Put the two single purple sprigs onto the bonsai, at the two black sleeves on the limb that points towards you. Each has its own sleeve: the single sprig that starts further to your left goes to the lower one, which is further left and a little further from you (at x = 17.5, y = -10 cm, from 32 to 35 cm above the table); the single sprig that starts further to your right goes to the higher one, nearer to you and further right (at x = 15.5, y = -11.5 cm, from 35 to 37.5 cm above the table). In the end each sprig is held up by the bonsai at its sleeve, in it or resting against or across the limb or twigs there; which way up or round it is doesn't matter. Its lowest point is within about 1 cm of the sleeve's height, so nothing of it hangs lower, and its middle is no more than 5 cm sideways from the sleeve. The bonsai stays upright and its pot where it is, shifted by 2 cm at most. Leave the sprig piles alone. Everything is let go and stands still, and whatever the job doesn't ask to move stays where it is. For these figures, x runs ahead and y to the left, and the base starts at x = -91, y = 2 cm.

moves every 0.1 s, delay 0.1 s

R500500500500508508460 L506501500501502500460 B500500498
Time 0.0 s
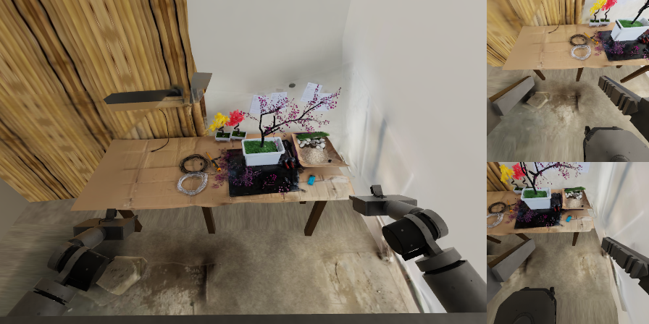C547 R605670363500570572600499501078e612633247 L392688357499568573600502500078e388636238 E500547

R505502499500516516460 L512502501501504499460
R504502499500515515473e498501499 L511502501501503499460
R504503499499512511488e501500500 L511502502502503500466
R504502499499511510500 L512502501502504500484
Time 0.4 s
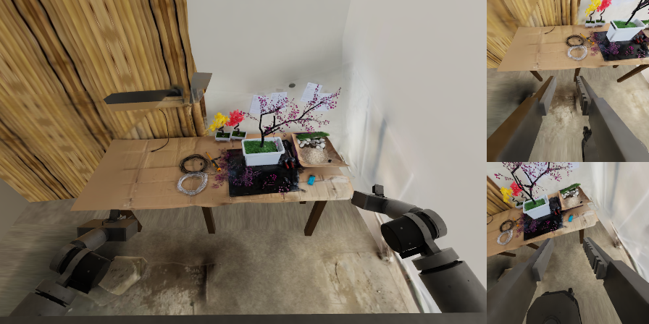C547 R604670363499569572597519482033e608634247 L396688357502567574600500497017e388636237 E500547

R504502499500512511500 L513502501501505499500
R504502499500511511500 L513502501501505499500
R504502499500511510500 L513502501502504499500
R504502499499512510500 L513502502502504499500
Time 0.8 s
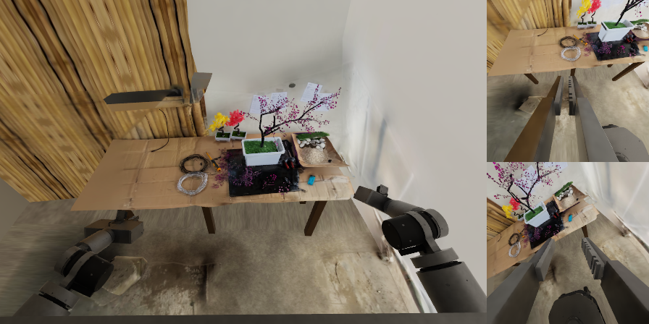C547 R605670363500569572588535467031e605634247 L403689357508565575600499490006e388636237 E500547

R504502499499510510500e502500500 L511502502501504500500
R504502499500509509500e506500499 L511502501501504500500
R505503499500510509500 L513502501502504499500
R504503499500510509500 L513502501502504499500
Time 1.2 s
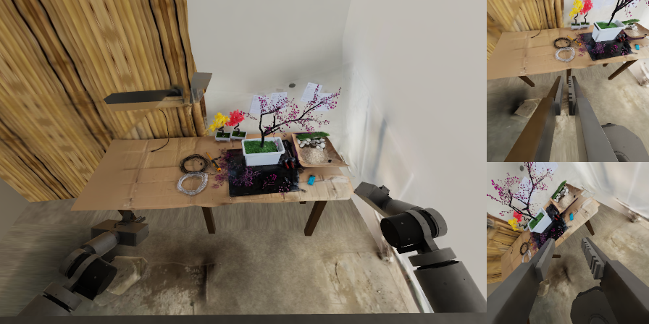C547 R604669363500570572575548454031e603634247 L408691357513564576599498485006e388636237 E500547

R504502499500510509500 L513502501502504500500
R505502499499510510500e504500500 L514502501501504499500
R504502498499510510500e507500500 L513502502501504499500
R505502498500510509500 L513503501502504500500
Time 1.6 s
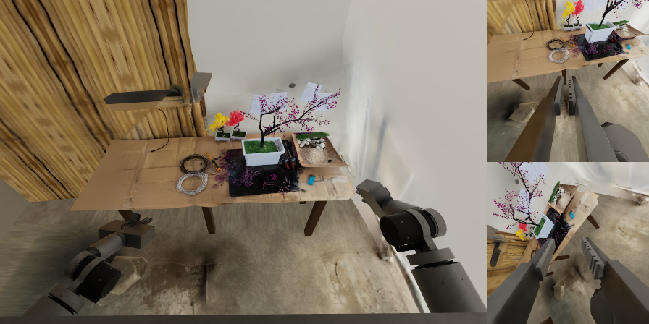C547 R603670363499570572558559444031e600634247 L414692357519563576598496479006e388636237 E500547

R505503499500508507500 L510502501502504500500
R504502499499507506500 L511501501501504499500
R504502499499507506500e508500499 L513502501501504499500
R504502499500507506500e512501498 L513502502502504499500
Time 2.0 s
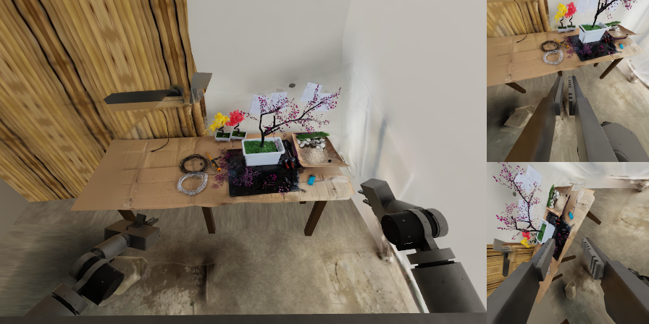C547 R604669363499570572544565438031e599634247 L420693357524561575596495473006e387636238 E500547

R506503498500506505500 L513502502502504499500
R505502499500506505500 L513502501502504500500
R505502499499507506500 L513502501502504500500
R504503498499507506500e507500499 L513502501501504499500
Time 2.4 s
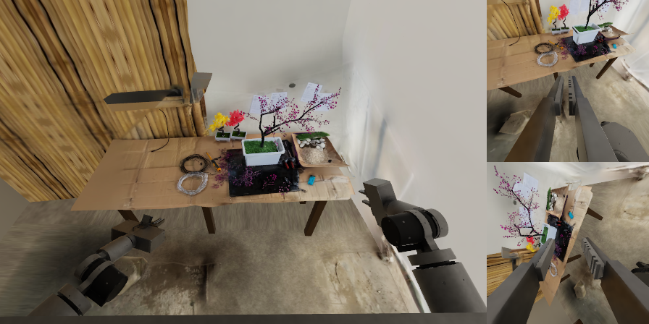C547 R605670363500570572532568434031e601634247 L425694357529559575595495468006e387636239 E500547

R504503499500506505500e511501498 L510501502501504499500
R506504498499503502500 L510501502502504499500
R504504498499502501500 L512502501502504500500
R504505497499503501500 L513502501502504500500
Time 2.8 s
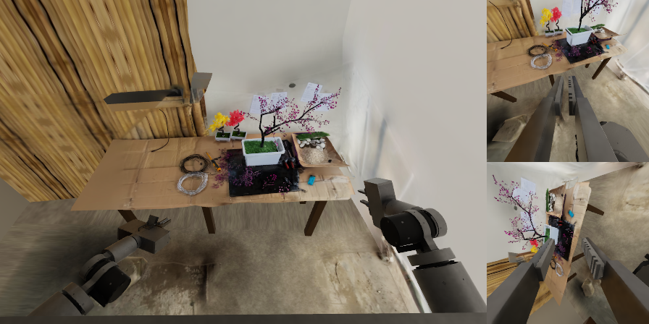C547 R604670363499570572523570432031e602634247 L431695357534557574592494462006e387636241 E500547

R503506497 L514502502502504499500
R503505498499502501500e512500498 L514502502502504499500
R504505497499503501500e514500499 L513502501501504499500
R505506497499502501500 L513502501501504499500
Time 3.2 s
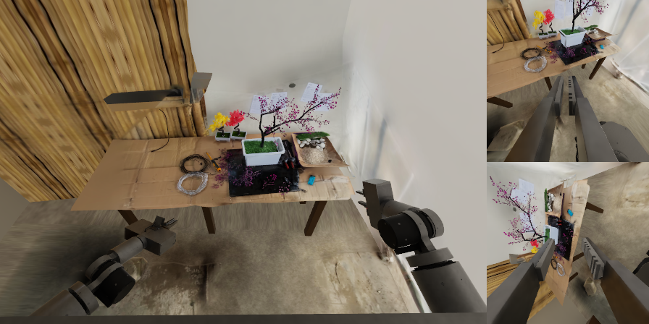C547 R602671362500570571519570431031e602634247 L437696357539555573590493457006e387635243 E500547

R504505498 L510501501502504499500
R504505497499503501500 L510501501502504500500
R503507496498504502500 L512502502502504500500
R504508496498504502500e507500499 L512502502502504499500
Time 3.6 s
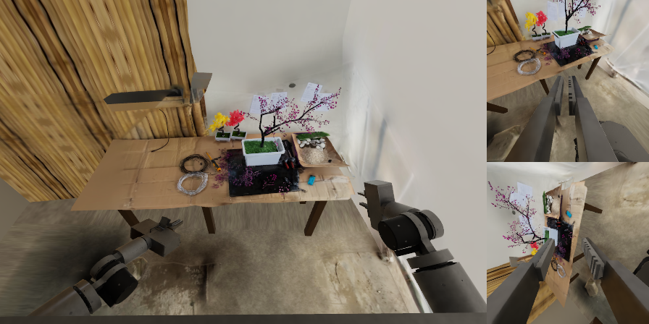C547 R604672362501571570516569430031e604634247 L442697357544554572587493452006e387635246 E500547

R503508496498504503500e508500499 L513502501501504499500
R503508496498504502500 L513502501501504499500
R503508497498505502500 L513501502502504499500
R503508496498504502500 L513502501502504499500
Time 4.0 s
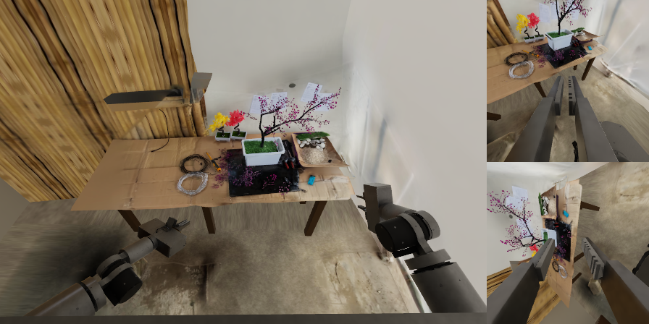C547 R603675361501573568509568427031e604634247 L448698356549552570584492446006e388635249 E500547

R503507496499503502500e508500498 L510502501502503500500
R503507497499503502500e510500498 L510501502502503500500
R504508497498504502500 L512501502501504499500
R503508496498504503500 L513501501502505499500
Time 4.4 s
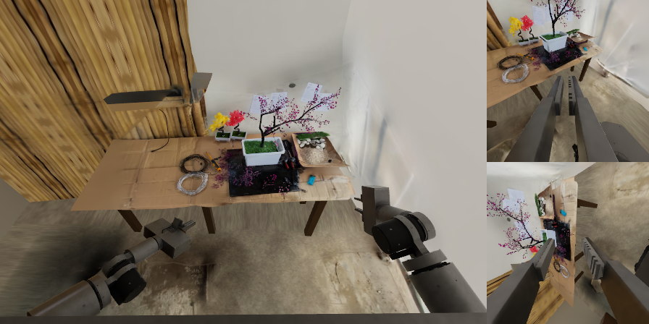C547 R601677360501574567502567426031e604634246 L454699356554550568581492442006e389634252 E500547

R503508496499504503500 L513501501502504499500
R503508496498504503500 L512502502502504499500
R502508496498504502500e506500500 L513502502502504499500
R502508496498505502500e508500499 L513502502502504499500
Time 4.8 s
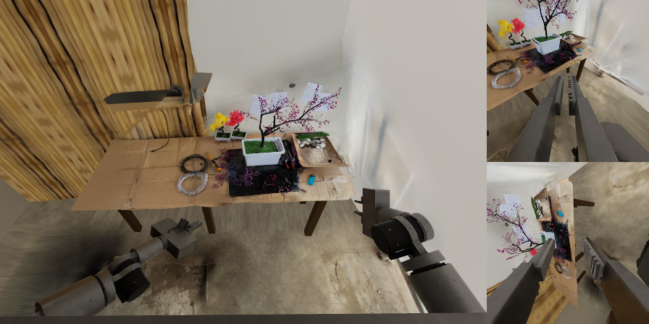C547 R600680358501576565495565424031e603634246 L460701356559548566577492437006e390633257 E500547

R504507496499503502500 L510501501501503500500
R504506497499503502500 L510501501501503500500
R503507496498504502500 L512502501502504499500
R503508496498504502500 L513501502502504499500
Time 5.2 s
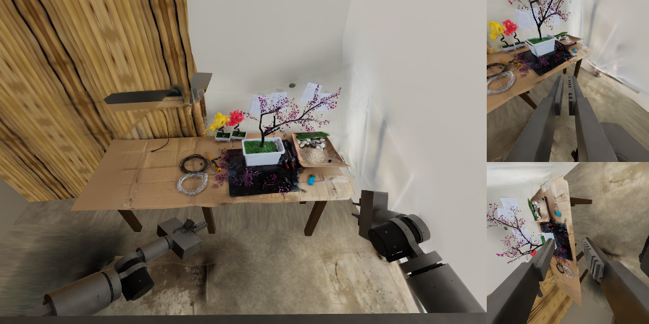C547 R600682357501577564489564424031e604634246 L465702356562546563574492433006e393632261 E500547

R503508496498504503500 L513501502502504499500
R503508496498504503500e507500500 L513501502502504499500
R503508496498504502500e509500500 L512501502502504499500
R503508496499504502500 L513501502502504499500
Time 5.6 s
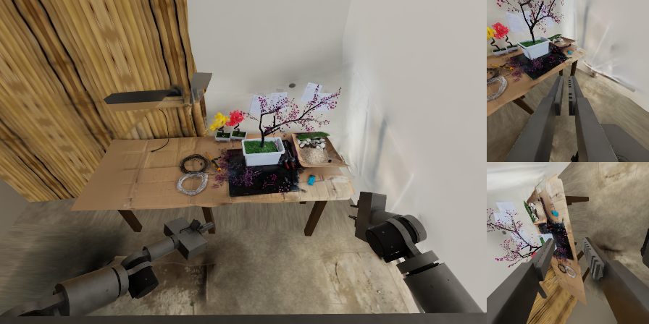C547 R598684356500579562481561423031e603634246 L471703356567544560569492428006e396630266 E500547

R503507497499504502500 L510501502501503499500
R503507496498504502500 L510500502502504499500
R503508496498504502500 L511502501502504500500
R503508496498504502500e507500500 L513500502502504499500
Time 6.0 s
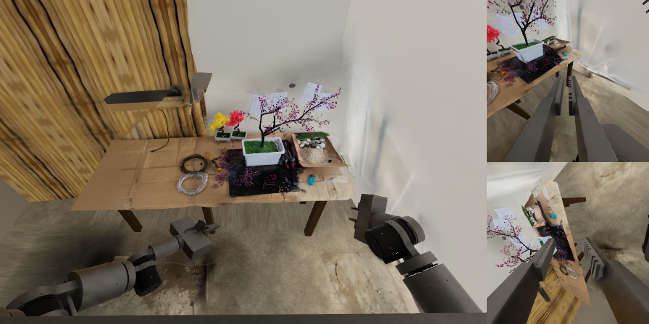C547 R599687355501580560475559423031e604634246 L476704356571542557565492424006e402627273 E500547

R503508496498504503500e509505500 L513501502502504499500
R503508496499504502500 L514499504502504499500
R503509496499504502500 L513503501502504499500
R503509496498504503500 L512503501502504499500
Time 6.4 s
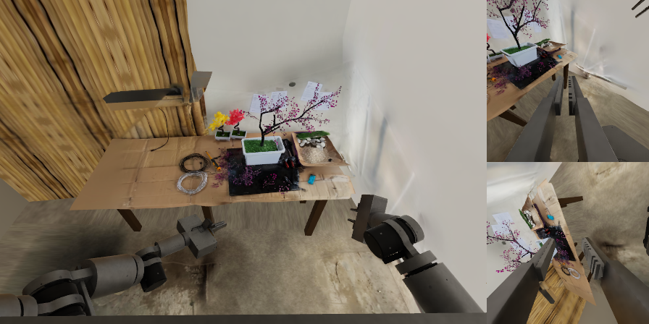C547 R597691358500581559471556423031e605638250 L482706357574539555562493422006e409627278 E500547

R503508497498503502500 L509503501501503499500
R503508497499503502500e507509501 L510503501502503499500
R503508496499505502500e508512501 L512501502502504499500
R503510496498505501500 L512504502502504499500
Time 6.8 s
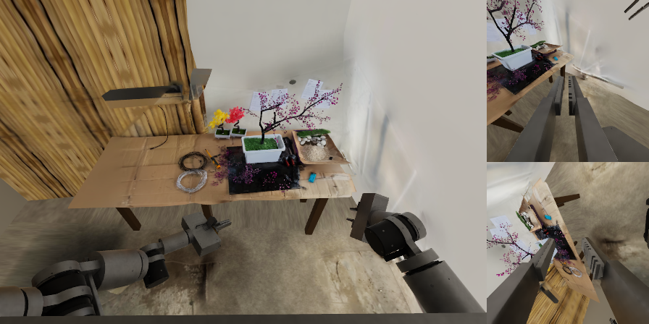C547 R597686353499582557463553423031e607636247 L490701354578537551557493418006e415622279 E500547

R503509496498504502500 L512503502502504499500
R502509497498504502500 L512504501502504500500
R502509496498505502500 L512503501502504500500
R502509496498505502500e506515502 L512503501501504499500
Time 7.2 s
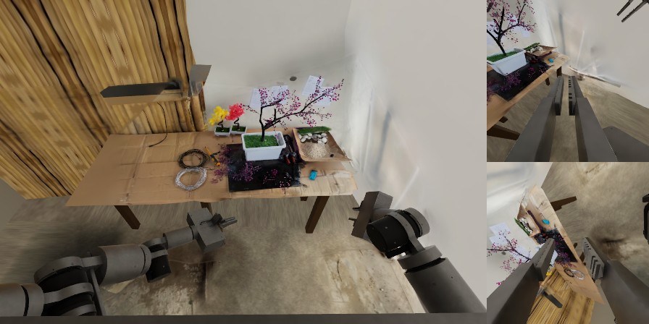C548 R596685351500584555457550424031e605638248 L494698354581536547552495415006e414623280 E500547

R503509497499503502500e509513503 L509503501501503499500
R504509497499503501500 L510503501502503499500e507506507
R503508497498505501500 L511504501502504499500e510505509
R503509497498505502500 L513502502502504499500
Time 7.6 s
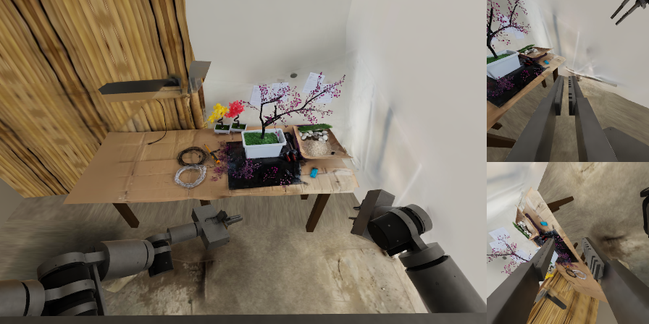C548 R593679352500585553452547426031e604634251 L497690356584534543547495412006e413618284 E500547

R503510496498505502500e506517504 L512503502502504499500
R502509496498505502500e507517504 L512503501502504499500
R502510497499504501500 L512504501502504499500
R503510497499504502500 L512504501502504499500e509509507
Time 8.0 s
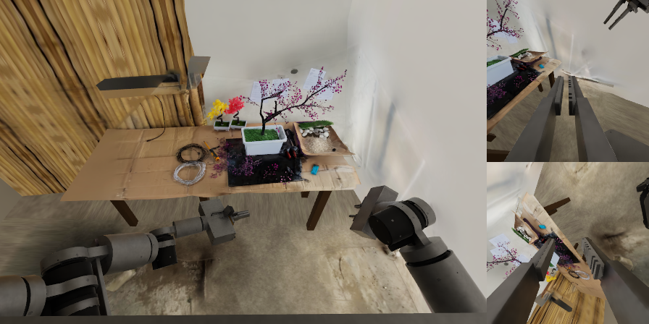C547 R590673353500586551445543428031e601633256 L502683358587531538542496409006e413615289 E500547

R503508497498504502500 L510504501502503500500e509506506
R503508497498504501500 L510502501501503500500
R502509496499505502500e506516506 L511503501501504499500
R502510496498505502500e507519507 L512503502502504499500
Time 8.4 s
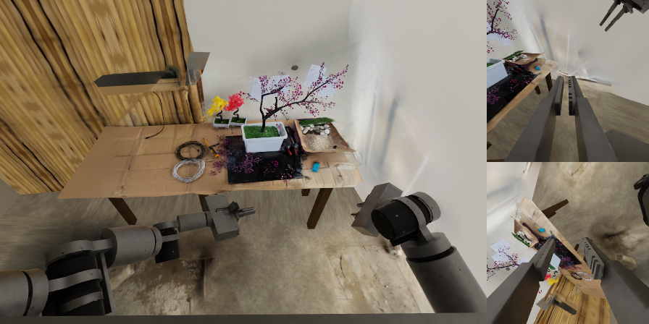C547 R591669354500587550440540431031e602632260 L508678360589530535537497407006e417612293 E500547

R503511497498505501500 L512504501502504499500
R502510497498506502500 L512504501502503499500e508511505
R502511496498505502500 L512504501502503499500e510509505
R502509497499504502500e506516507 L511502501501503499500
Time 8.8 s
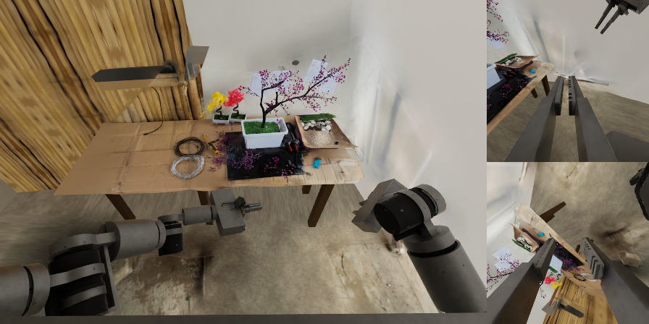C547 R590664351501588547434536434031e601631262 L513671359591528530532498405006e419609294 E500547

R501511496498506503500e507514506 L511503501501502500500
R502513495497507503500 L511503501501502500500e511505503
R501512495497507503500 L512502501e512504504
R501513495497508503500 L514500501501502500500
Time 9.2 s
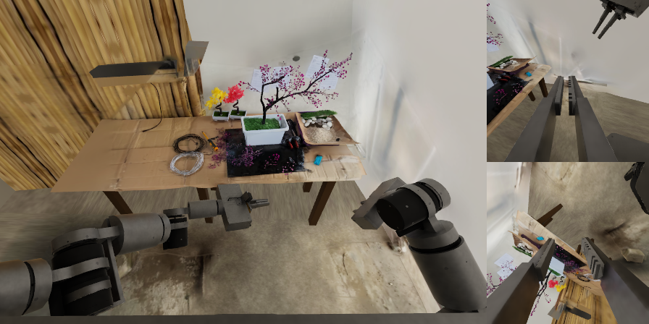C547 R589660349501589545427531439031e600629265 L519663358592527527528499404006e421605295 E500547

R501510496498506502500 L509502501
R501512496498506503500e507512504 L509502501
R501514494497509504500e507514505 L511500502e498517500
R501516494497509503500 L511503502e503515500
